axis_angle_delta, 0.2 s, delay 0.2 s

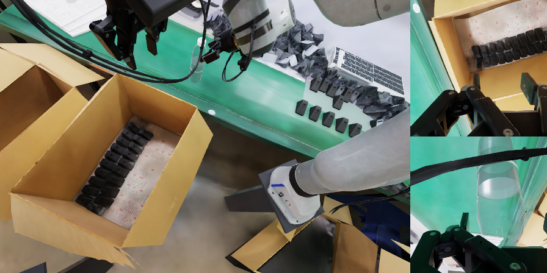R 590 -308 173, 46 43 -78, -68 73 1, 87. L 368 -37 424, 0 0 -100, -50 87 0, 52. Camera 75 -1 715, 29 -29 -91, -36 -91 18

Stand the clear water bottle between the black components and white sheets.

right position: 0.4 0.4 -1.6; rotation: 0.66 -0.75 -0.03 10.3; gripper: 8.8
left position: 0.0 0.0 0.0; rotation: 0.48 -0.10 -0.87 0.1; gripper: 5.2
